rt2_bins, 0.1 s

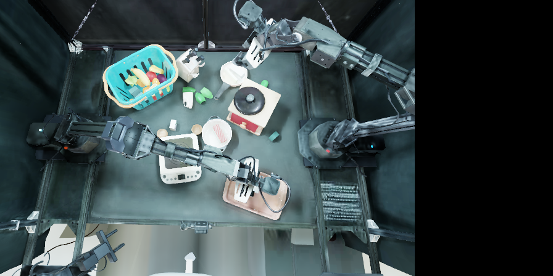R 218 -112 267, 33 54 -78, -85 52 0, 62. L -170 -188 23, -16 -46 -88, 95 -32 -1, 39. Camera -234 -28 876, 27 2 -96, 2 -100 -1

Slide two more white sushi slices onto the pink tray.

0 128 128 128 128 128 128 2 128 128 128 128 128 128 36
